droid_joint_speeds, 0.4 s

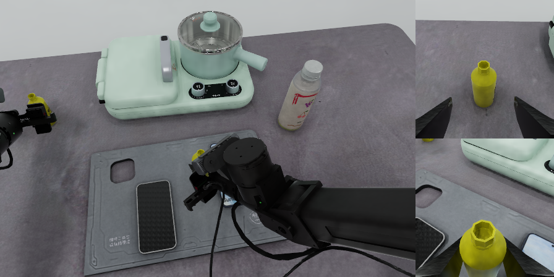R joints 38 101 47 24 3 1, 379 -29 86, 71 48 -52, 56 -83 1, 36. L joints 3 110 66 15 0 0, 539 328 109, 86 4 -51, 5 -100 0, 61. Camera 74 0 607, 57 -8 -82, -14 -99 0

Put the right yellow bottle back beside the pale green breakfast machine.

[-0.36, -0.35, -0.15, -0.20, -0.31, -0.18, 1.00, 0.00, 0.00, 0.00, 0.00, 0.00, 0.00, 0.29]
